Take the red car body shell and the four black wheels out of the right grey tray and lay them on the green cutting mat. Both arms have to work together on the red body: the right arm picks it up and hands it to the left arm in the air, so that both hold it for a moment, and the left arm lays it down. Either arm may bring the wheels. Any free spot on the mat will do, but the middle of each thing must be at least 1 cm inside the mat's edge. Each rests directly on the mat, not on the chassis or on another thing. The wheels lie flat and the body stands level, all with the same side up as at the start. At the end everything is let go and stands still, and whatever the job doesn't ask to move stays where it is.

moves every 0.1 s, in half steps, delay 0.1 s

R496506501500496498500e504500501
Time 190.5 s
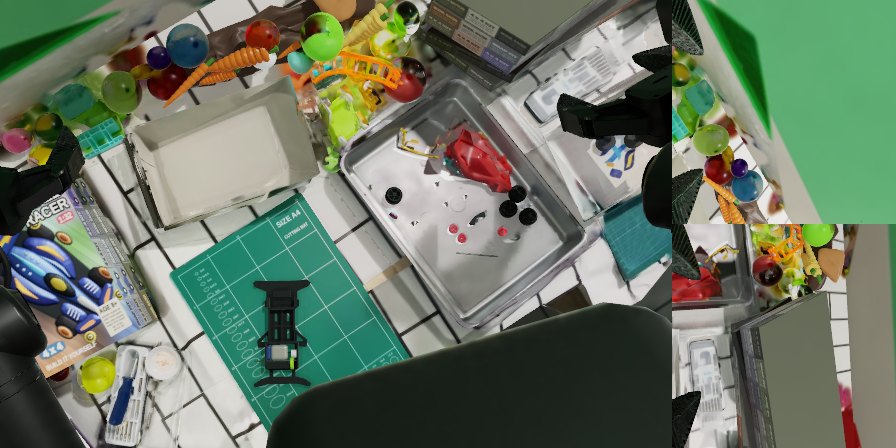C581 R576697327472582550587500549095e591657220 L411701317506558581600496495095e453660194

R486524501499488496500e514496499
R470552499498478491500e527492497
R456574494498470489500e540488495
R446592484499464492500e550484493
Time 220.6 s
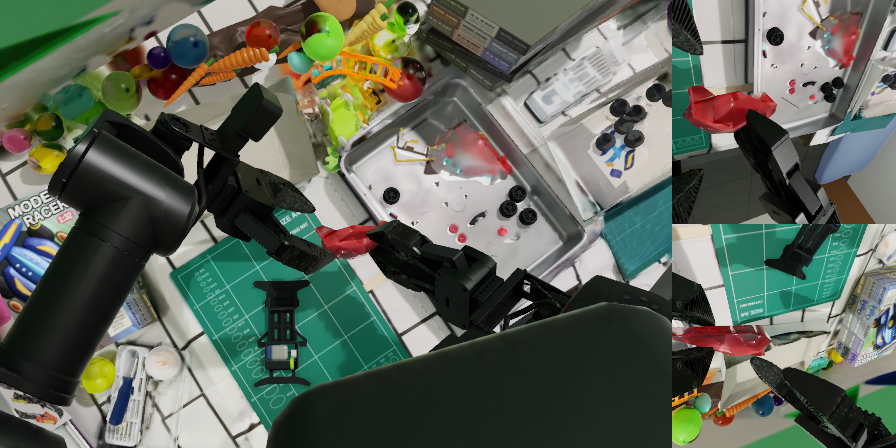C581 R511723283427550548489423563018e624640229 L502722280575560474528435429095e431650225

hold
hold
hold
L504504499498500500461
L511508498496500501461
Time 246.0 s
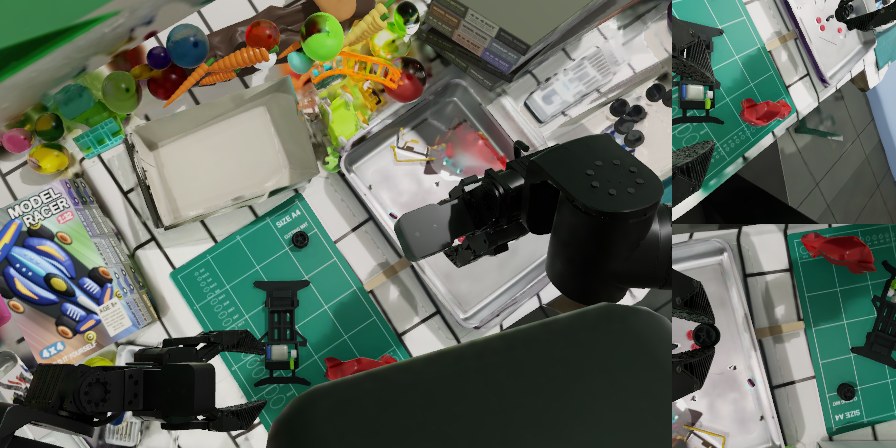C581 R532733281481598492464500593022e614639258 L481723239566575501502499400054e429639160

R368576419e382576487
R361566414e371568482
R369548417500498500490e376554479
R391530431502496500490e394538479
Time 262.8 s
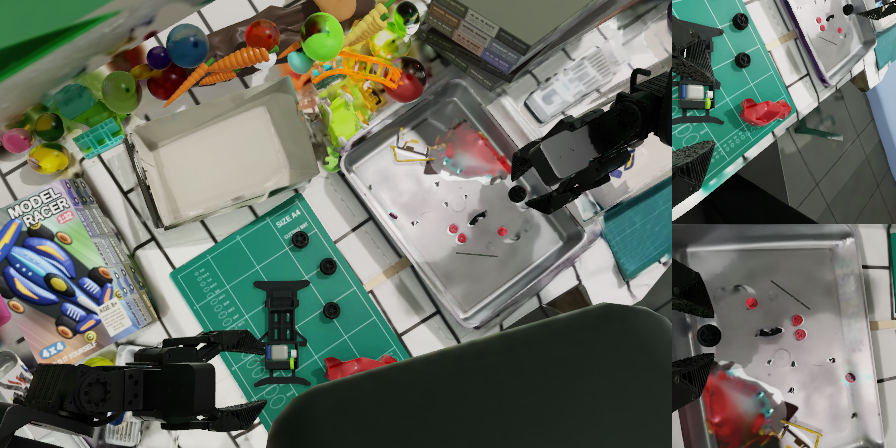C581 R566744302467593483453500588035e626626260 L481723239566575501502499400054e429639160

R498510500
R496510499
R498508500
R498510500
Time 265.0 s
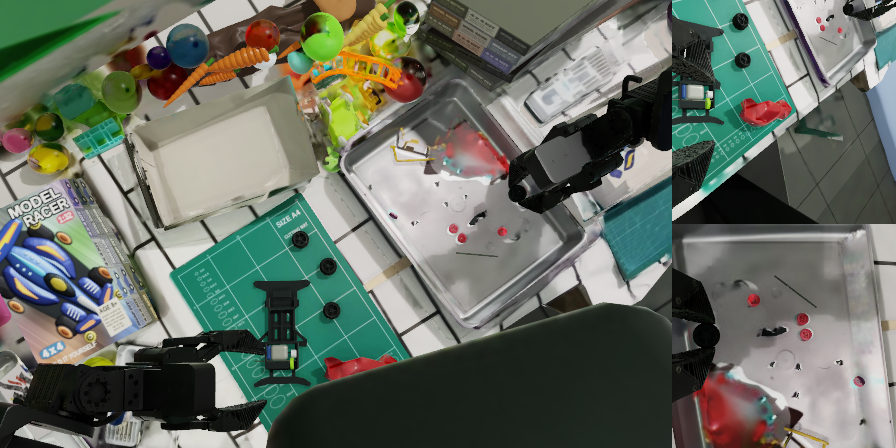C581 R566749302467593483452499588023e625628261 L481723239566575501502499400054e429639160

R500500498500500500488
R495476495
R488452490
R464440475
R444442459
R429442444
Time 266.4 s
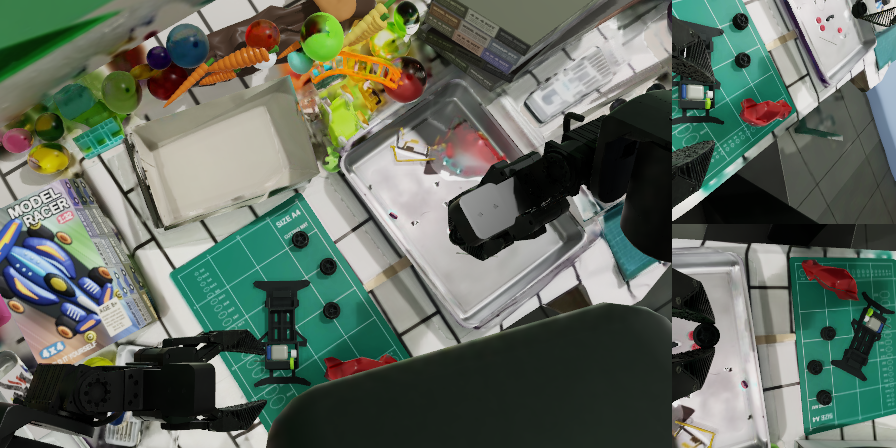C581 R540723283467593483452499588023e629625258 L481723239566575501502499400054e429639160

hold
R489516492498502500490e490514500
R455550469498504500490e464546497
R412588439496504501490e430584493
R373604404495502503490e401602486
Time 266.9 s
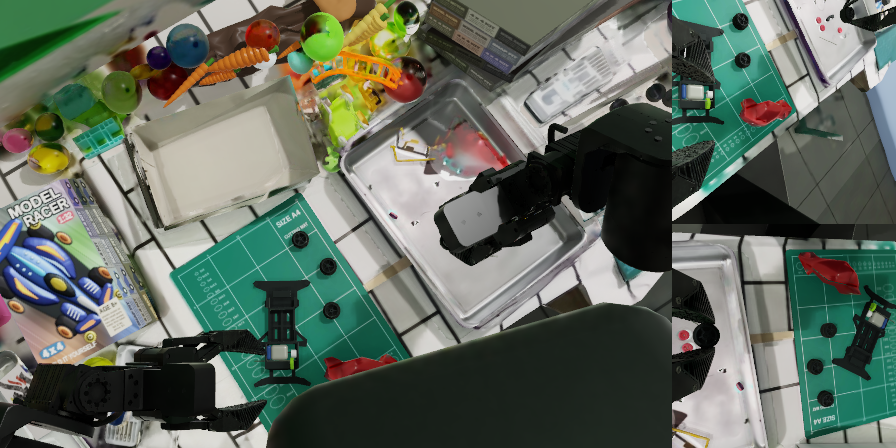C581 R532733278467593484455500589023e622632257 L481723239566575501502499400054e429639160

R361596391e386600479
R371570393498496502490e393580476
R410540427500496502490e424550482
R457514468e465522492
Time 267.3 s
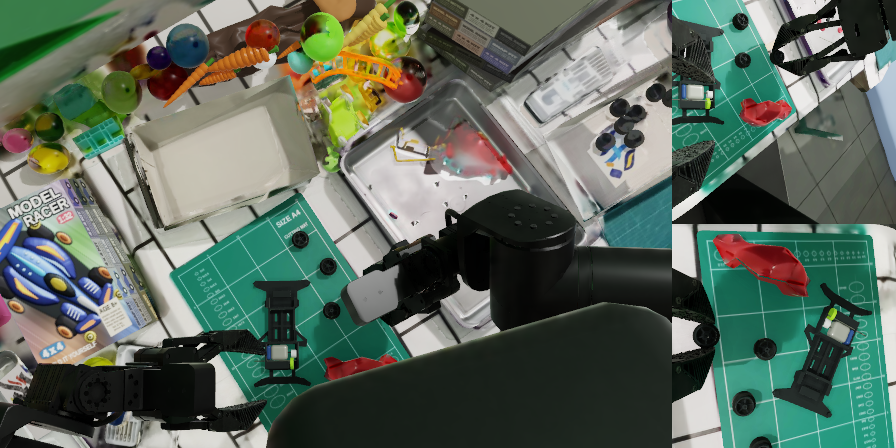C581 R509748260467593483454500589023e606647254 L481723239566575501502499400054e429639160

R491504494
hold
hold
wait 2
R500500502500500500514
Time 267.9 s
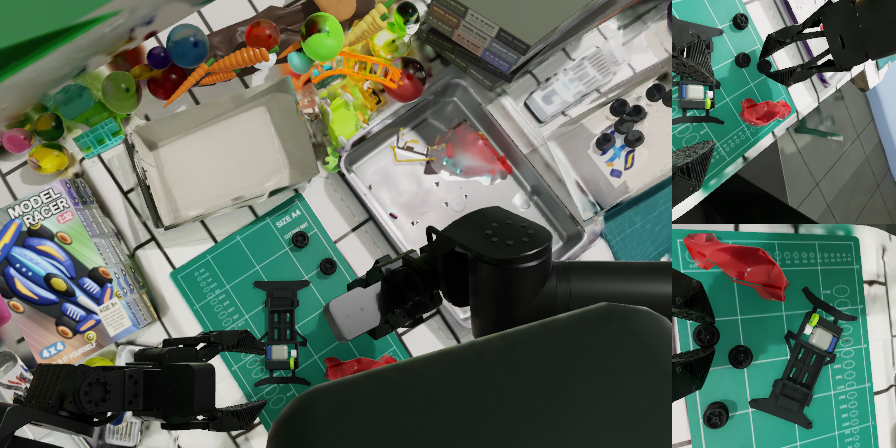C581 R508748259467593483454500589023e603649253 L481723239566575501502499400054e429639160

R500500502500500500513
R500500502500500500511
R500500502500500500505
hold
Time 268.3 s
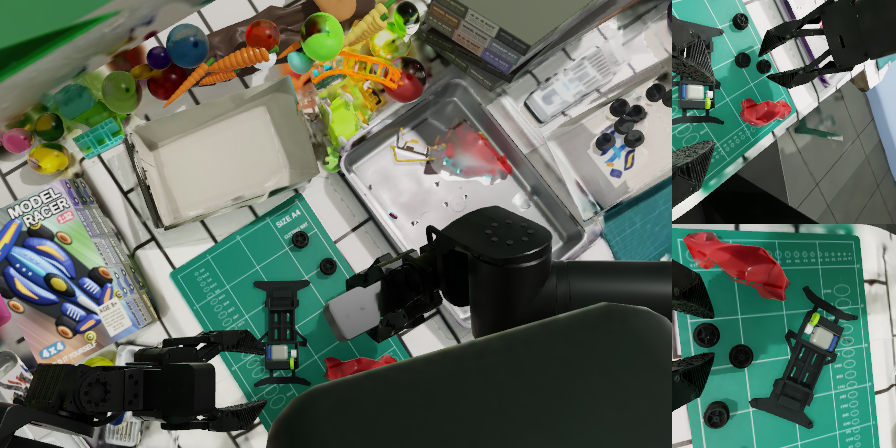C581 R509748259467593483454500589034e603648253 L481723239566575501502499400054e429639160

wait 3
R504476503
R509454504
R531440520
R553438530
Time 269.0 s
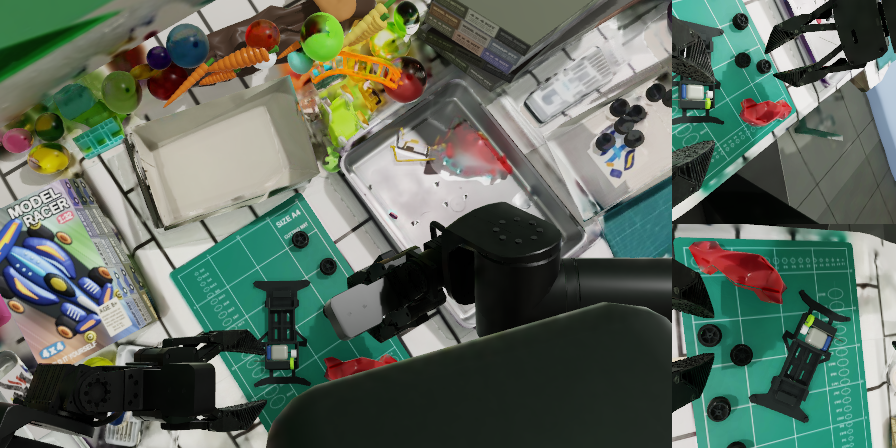C581 R510741260466592482453500588035e607645255 L481723239566575501502499400054e429639160

R566438537
R568440537
R555452531
R544464524
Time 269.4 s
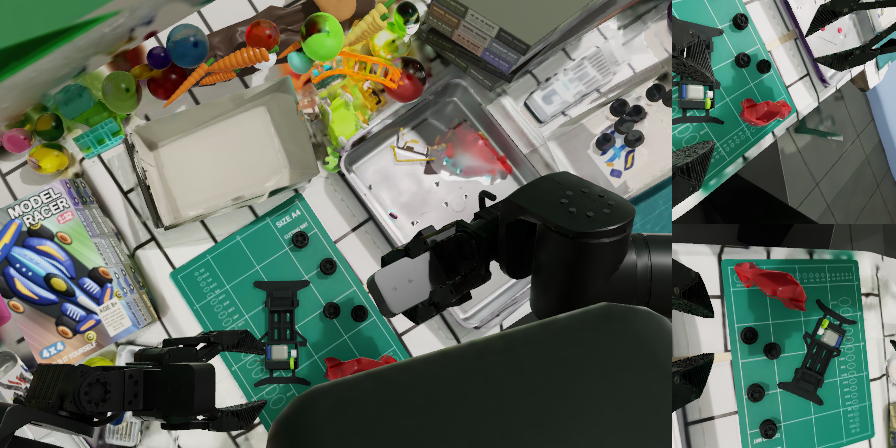C581 R522729267467593483454500589035e617638256 L481723239566575501502499400054e429639160

R523480510
R509494504
hold
hold
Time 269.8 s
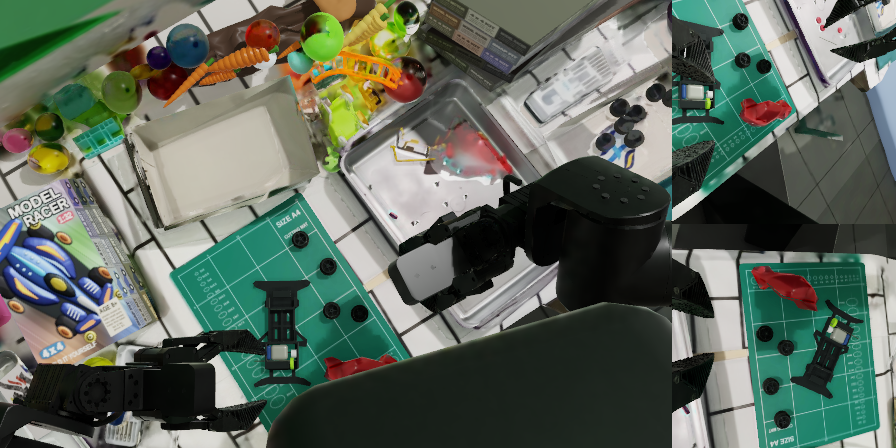C581 R525727268467593483454500589035e621635257 L481723239566575501502499400054e429639160

hold
R498500500e500500500
R487500506501504504500e496504499
R470500519502512509500e492510497
R456500529504518513500e487516494
R446500539503524515500e481520490
R439500546503530519500e478524488
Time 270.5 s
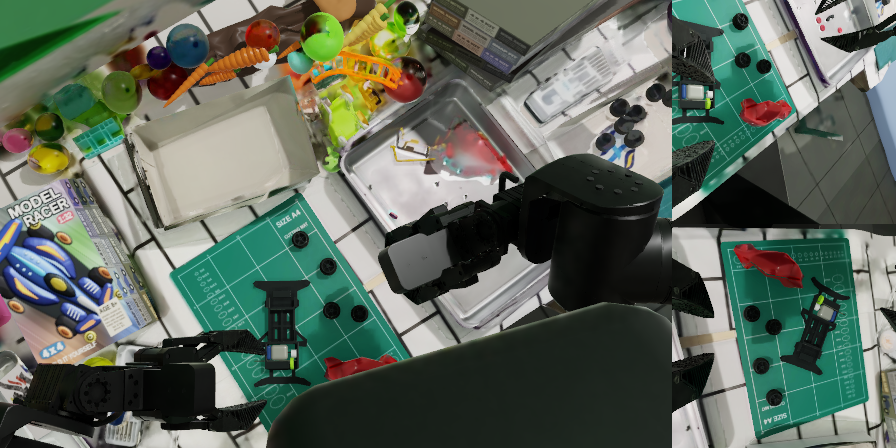C581 R517727274457590490465494593035e619637256 L481723239566575501502499400054e429639160

R435496557504536521500e476528485
R437496564504542521500e473530483
R442496571503546519500e469532480
R453498577501550518500e466532477
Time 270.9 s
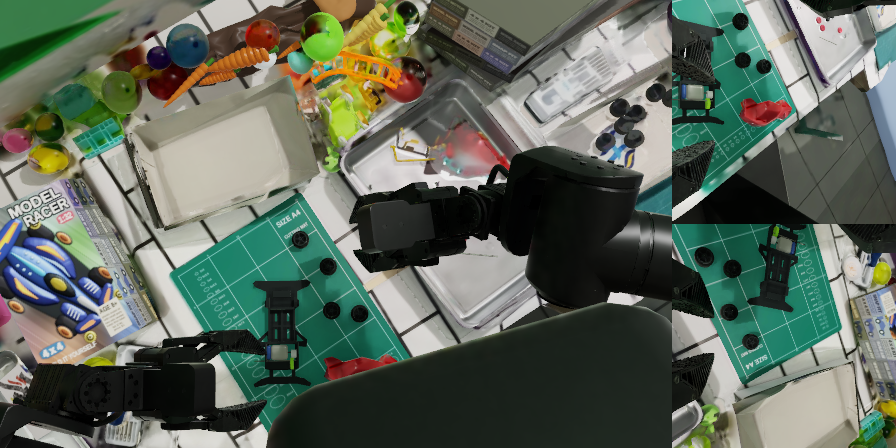C581 R504725287444583507494488599035e614643253 L481723239566575501502499400054e429639160

R463498581501554518500e466532473
R479504580499558514500e465532471
R495510574496560511500e463530469
R510518567492560509500e463528467
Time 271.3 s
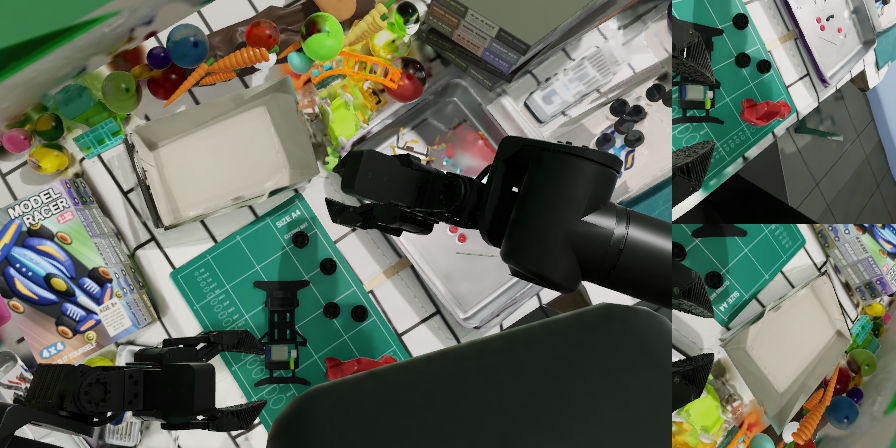C581 R500725304443576531536489593035e607649247 L481723239566575501502499400054e429639160

R528526558489560506500e464526465
R540534546487560502500e464524465
R549540531486558497500e466522465
R554542514484554497500e468520466
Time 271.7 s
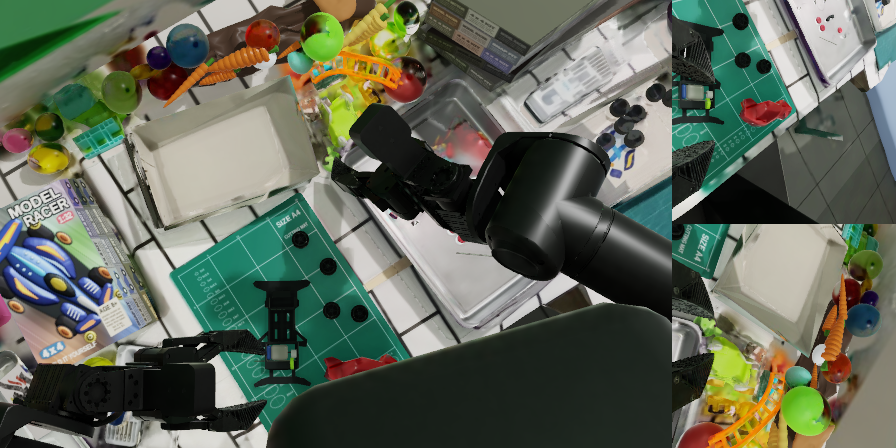C581 R508731315459578547571496570035e600653241 L481723239566575501502499400054e429639160

R557544502482550497500e470516466
R557544490481546494500e473514469
R552540483481540492500e474512473
R545536478483532493500e478510476
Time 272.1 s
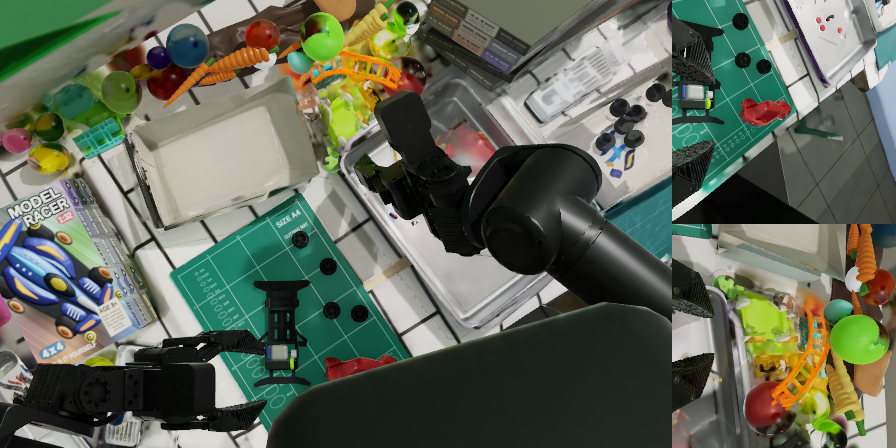C581 R520739315478585547590499543035e595656236 L481723239566575501502499400054e429639160

R537530476487526496500e484506479
R528524479489518496500e489504484
R517516487492510497500e494502491
R507506493e497502495
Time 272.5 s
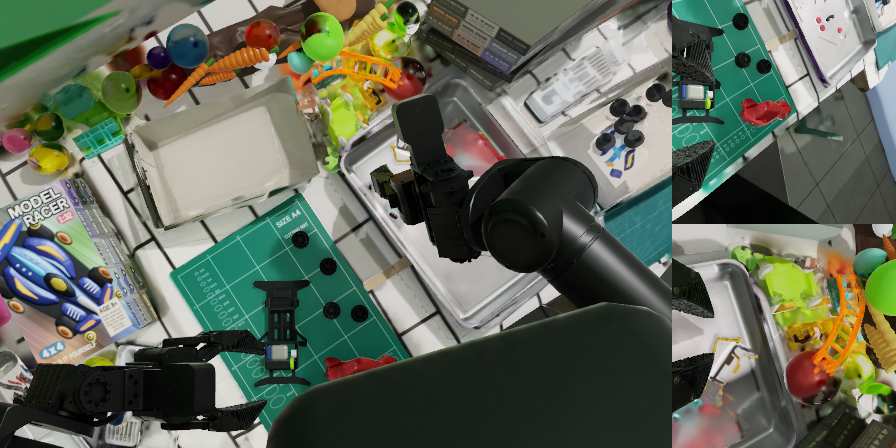C581 R525743311486589543595500531035e592657233 L481723239566575501502499400054e429639160

R503502496
hold
hold
hold
R500506498500500500472
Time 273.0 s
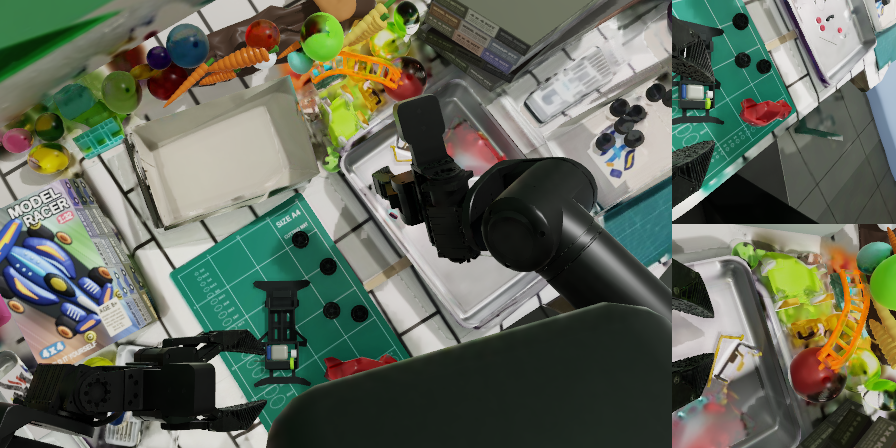C581 R526743311487589543595500530035e592657232 L481723239566575501502499400054e429639160

R500508500500500500472
R500510498500500500479
R498510500500500500494
R498510500
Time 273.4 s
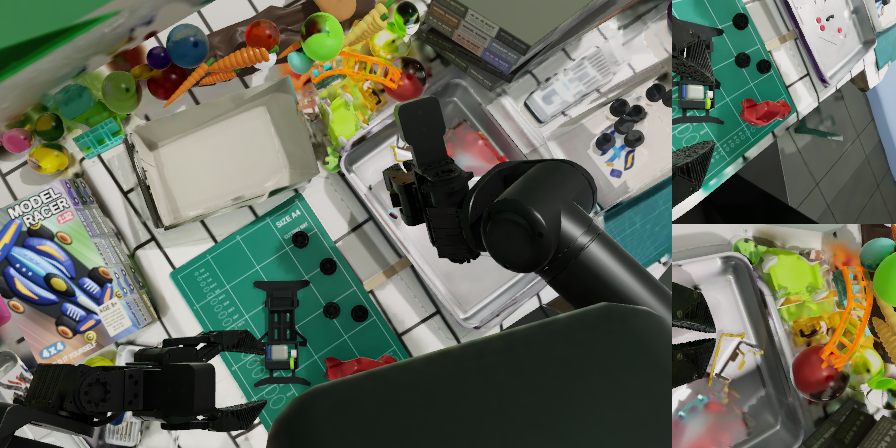C581 R526745311487589543595499530005e592657233 L481723239566575501502499400054e429639160

R498510500e510496514
R498510502e511496516
R503510505
R502510502
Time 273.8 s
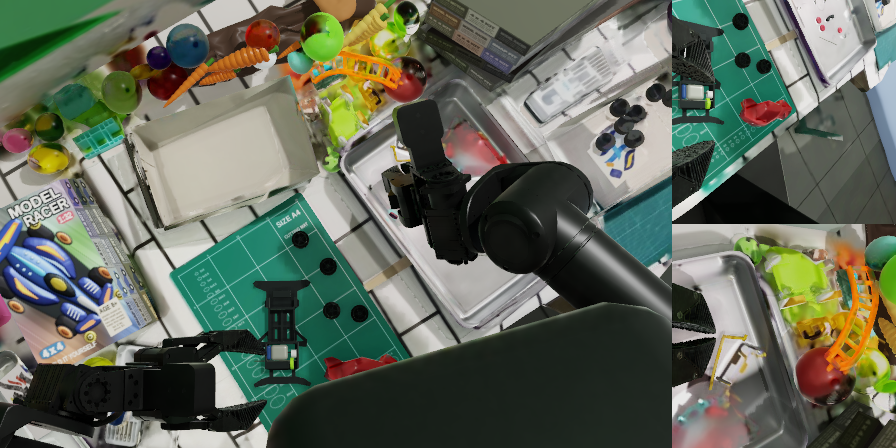C581 R526747311487589543595499530005e593657234 L481723239566575501502499400054e429639160

R500510502
R500508500
R499504506
R497502508
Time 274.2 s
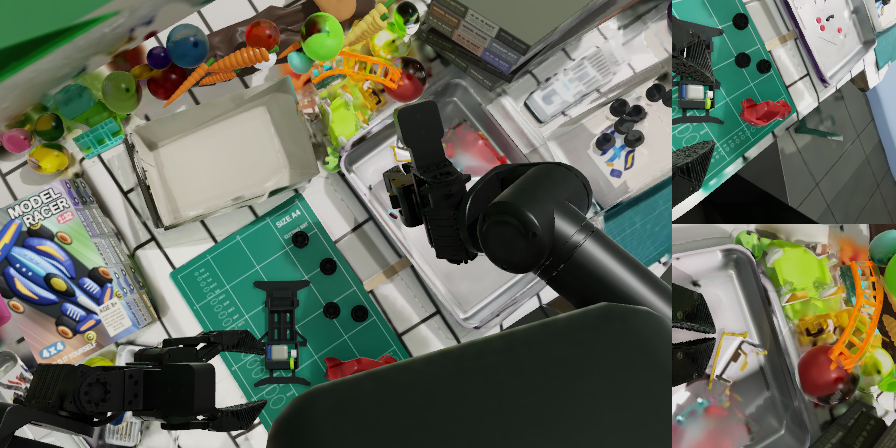C581 R526749311487589543595499530005e593657235 L481723239566575501502499400054e429639160

R498500510e507496518
R498500510e509496518
R506500513
R504500513
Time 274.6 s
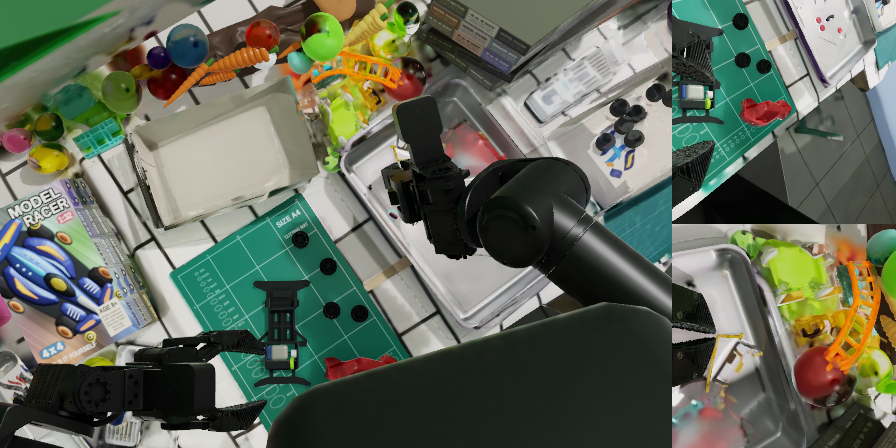C581 R526749313487589543595499530005e593656237 L481723239566575501502499400054e429639160

R502500511
R500500510
R500500510
R500500510
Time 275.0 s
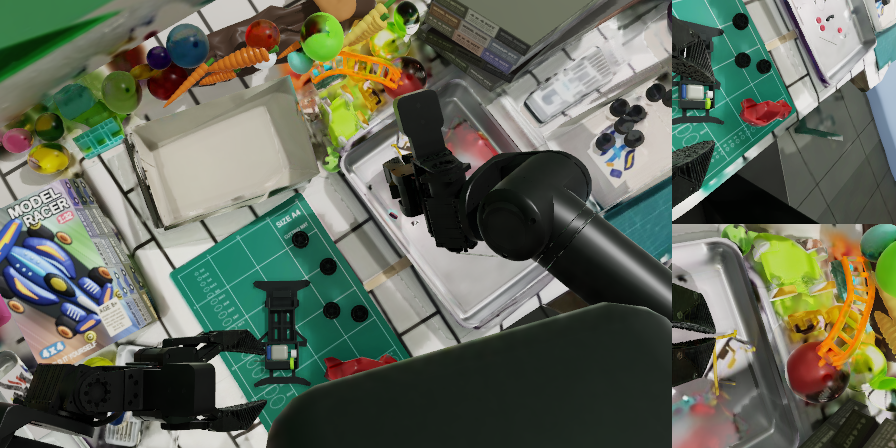C581 R526749315487589543595499530005e593656239 L481723239566575501502499400054e429639160

R501500506
hold
hold
hold
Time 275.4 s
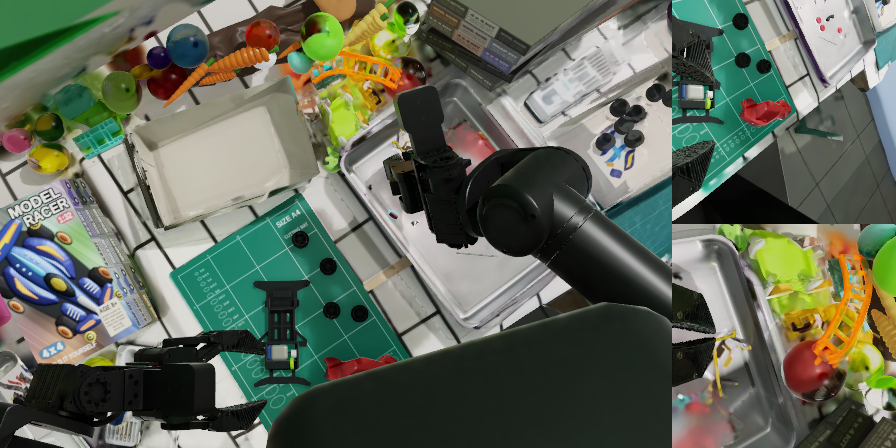C581 R526748315487589543595499530005e593656239 L481723239566575501502499400054e429639160

R500486498
R503470494
R509474506502496500500
R515488517500490500500
R520496524500488500500
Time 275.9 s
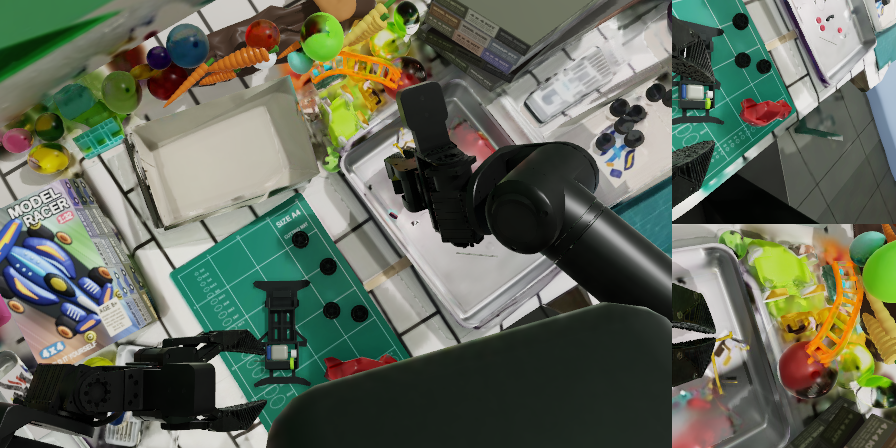C581 R527745316485590542594500533005e595655240 L481723239566575501502499400054e429639160

R517496530502490500500
R516500523500490498500
R515502519500490498500
R512500521502492498500
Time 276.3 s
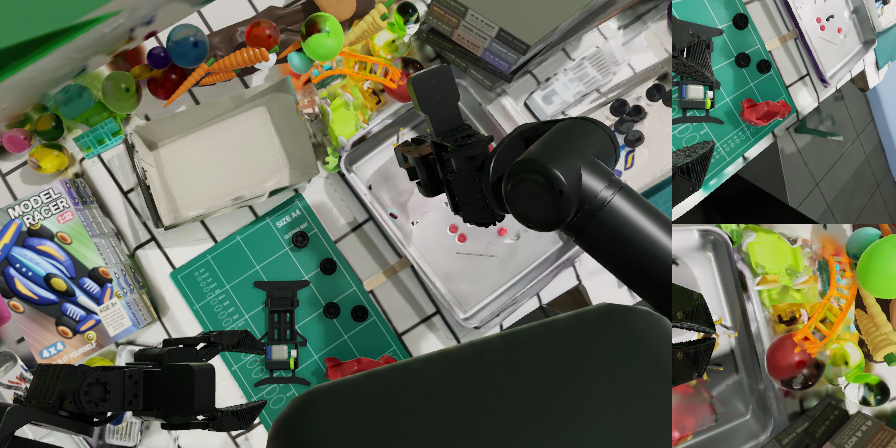C581 R530744321482589541592501540005e598653245 L481723239566575501502499400054e429639160

R513502517500492498500
R510500514500492500500
R511500516500494498500
R508500510
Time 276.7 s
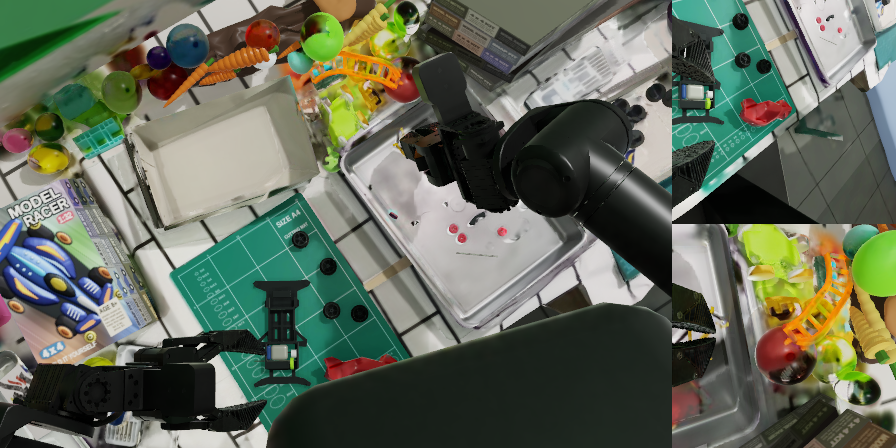C581 R532744324480589540590500544005e600652248 L481723239566575501502499400054e429639160

R505500507500496500500
R505502507
R508502510502496498500
R506500509
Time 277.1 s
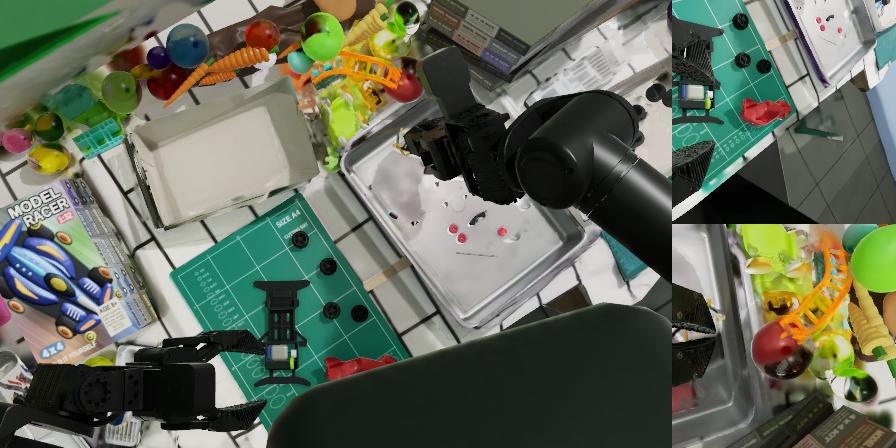C581 R533744325479589540589500546005e601651249 L481723239566575501502499400054e429639160

R506500509500496500500
R506500509500496500500
R508500510500496498500
R505502507500494498500
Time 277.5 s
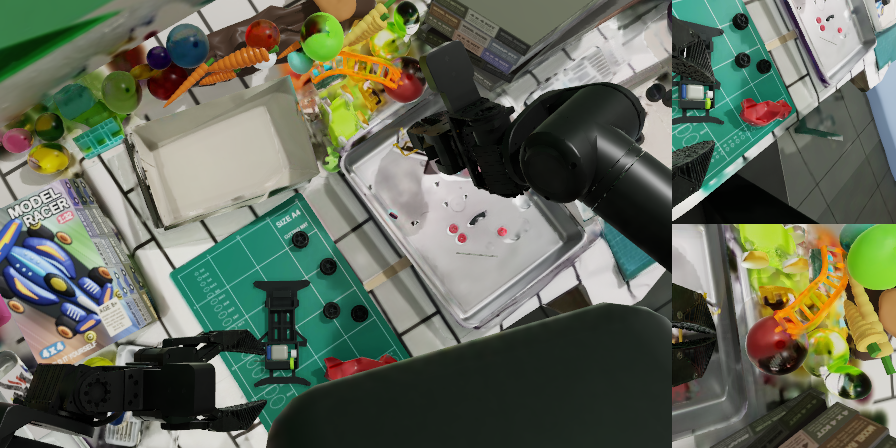C581 R533744327478589539588500548005e601650251 L481723239566575501502499400054e429639160

R506502509
R506500509500496500500
R507500507
R508500510500496498500
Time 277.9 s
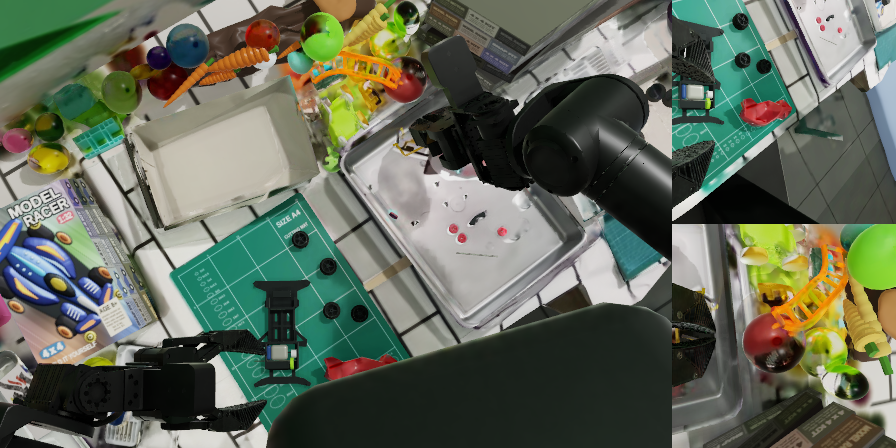C581 R534744328477589539586500551005e602649253 L481723239566575501502499400054e429639160

R507502507
R503500505
hold
hold
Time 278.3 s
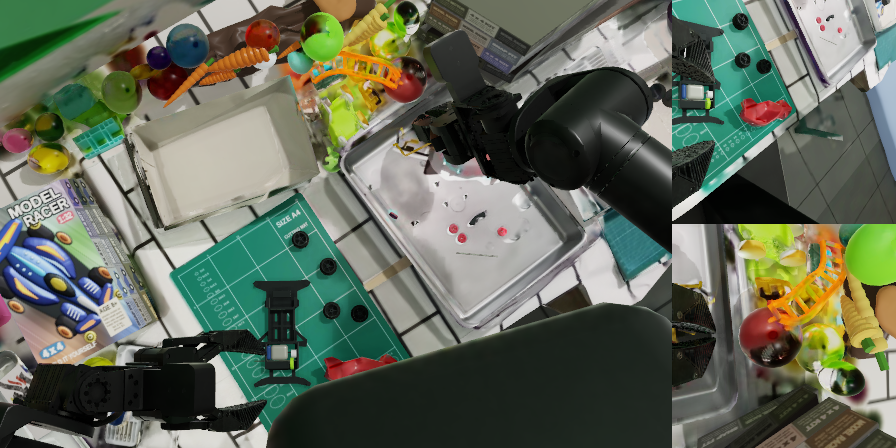C581 R535744329477589538586500552005e602649253 L481723239566575501502499400054e429639160

hold
R500506498
R502508498
R500510500
R498510500
R496510499
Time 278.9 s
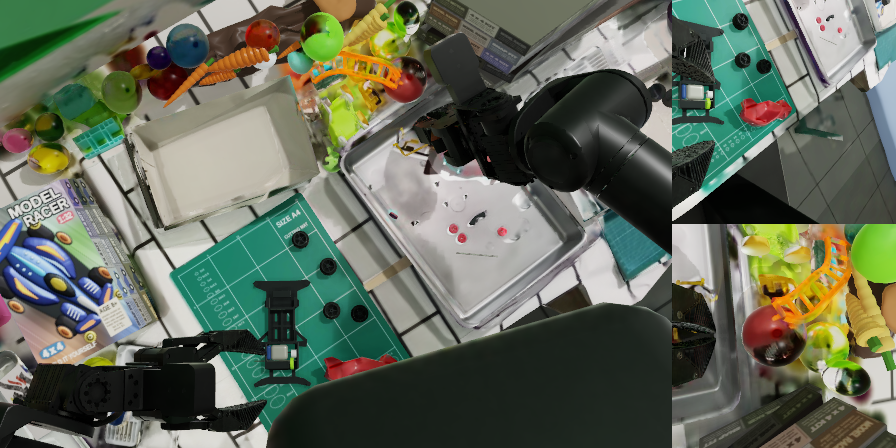C581 R536746329477590538585499552005e602649253 L481723239566575501502499400054e429639160

R496510499
R498508500
R498508500
R498510502
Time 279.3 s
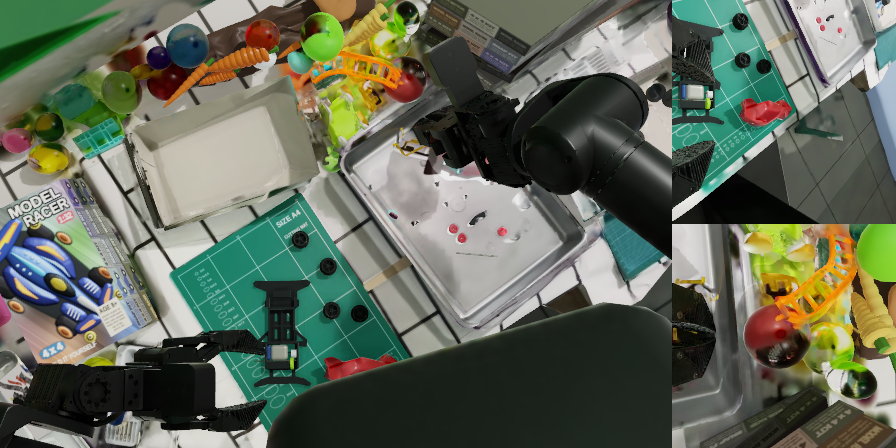C581 R536748329477590538585499552005e601649254 L481723239566575501502499400054e429639160

R496506501
R498502498
R501500494
R504500491502502500500
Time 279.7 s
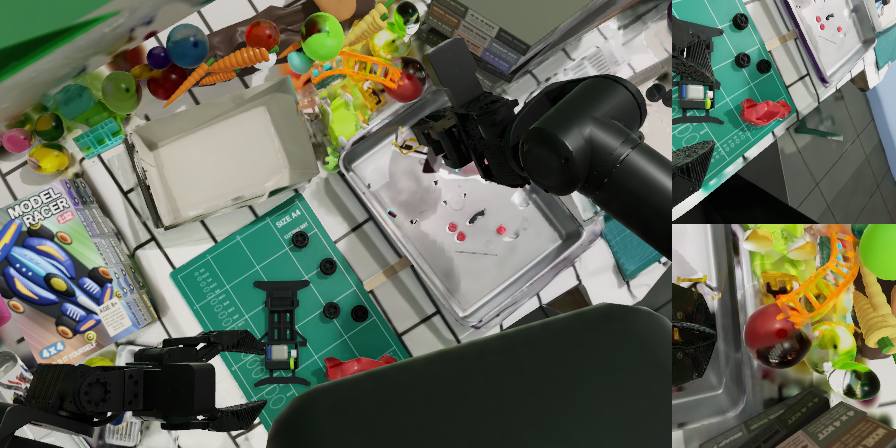C581 R535749329477589538585500552005e601649253 L481723239566575501502499400054e429639160

R506500491
R506502489500504502500
R507502493
R507500493500504500500
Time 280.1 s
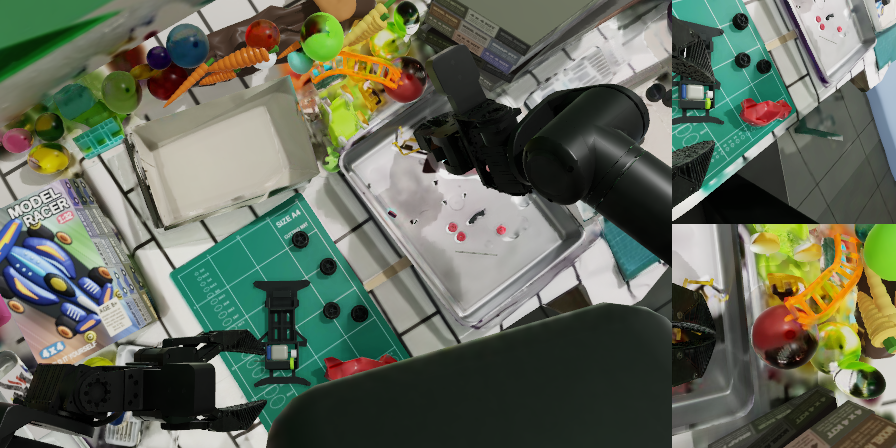C581 R536749327477589539586500550005e602650251 L481723239566575501502499400054e429639160

R508500491
R506502489500504500500
R508502491
R508500491
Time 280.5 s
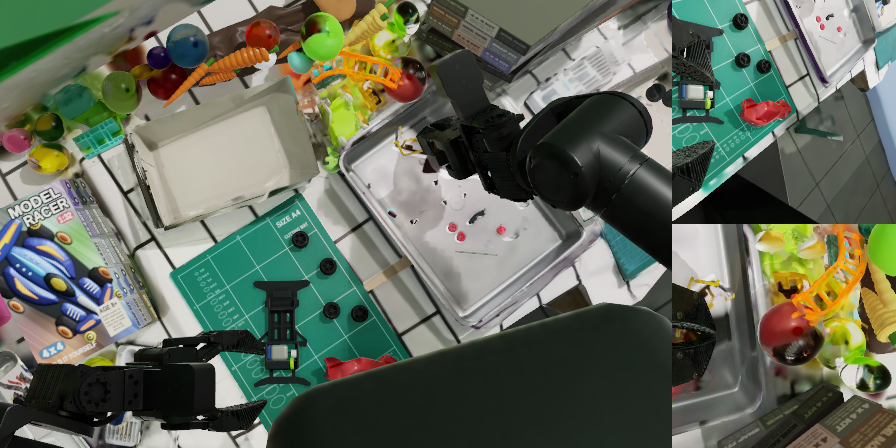C581 R537749326478589540587500549005e603650250 L481723239566575501502499400054e429639160

R508500491498504500500
R508502491
R506502491500504500500
R503500492
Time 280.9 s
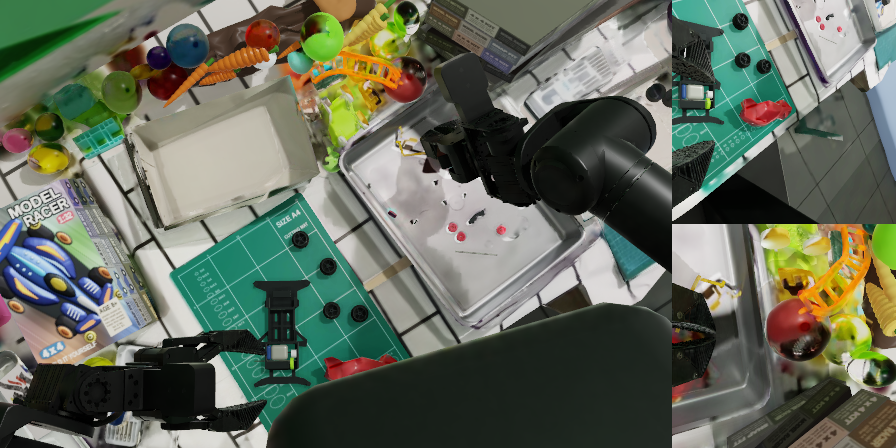C581 R539749324479589540588499547005e604650249 L481723239566575501502499400054e429639160

R503500496
hold
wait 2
R500480502
R499462504
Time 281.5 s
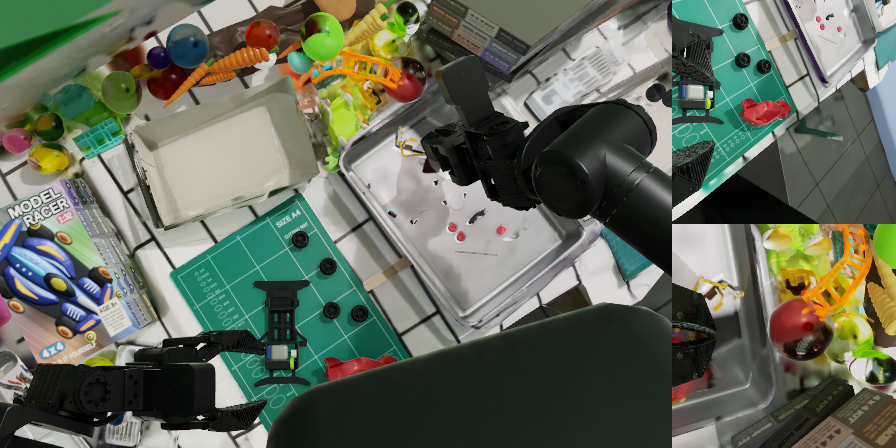C581 R539748323480590540589500546005e605650247 L481723239566575501502499400054e429639160

R505452493502500500514
R515454476502500500514
R519460461500500500527
R522460459500500500521
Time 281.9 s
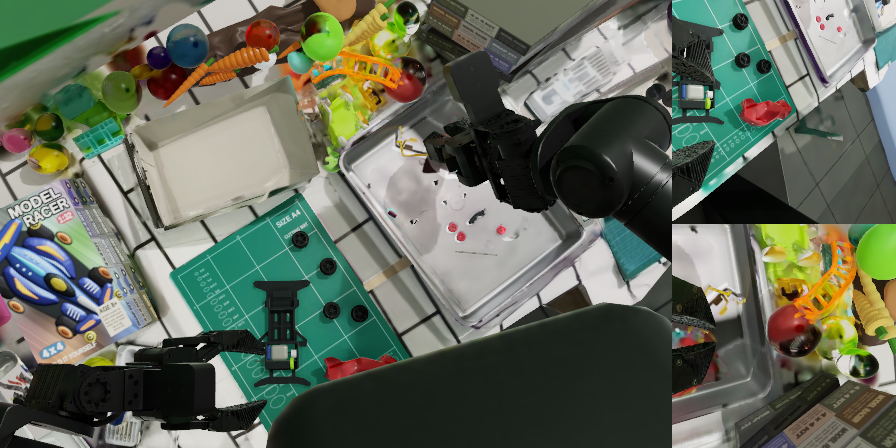C581 R541738320480589540589499546020e610648245 L481723239566575501502499400054e429639160

R521460461500500500531
R523460462500500500523
R518468469500500500523
R515476474498498500514
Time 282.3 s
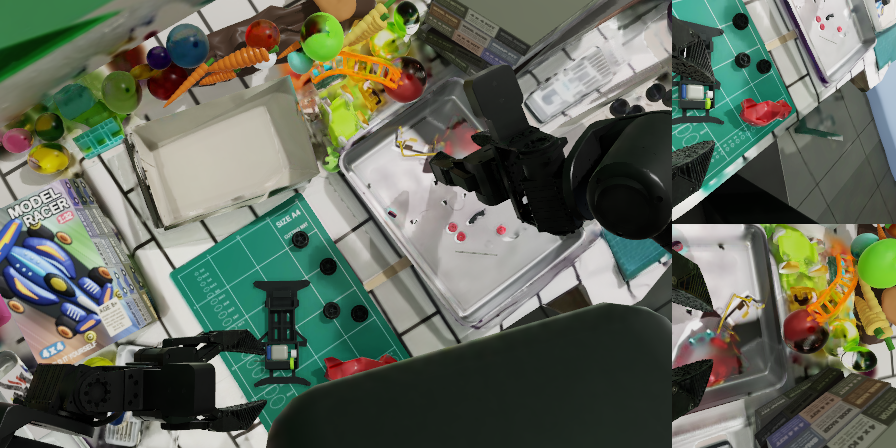C581 R544730313479589541589500546052e616645240 L481723239566575501502499400054e429639160

R506488487498500500508
R504496499
hold
hold
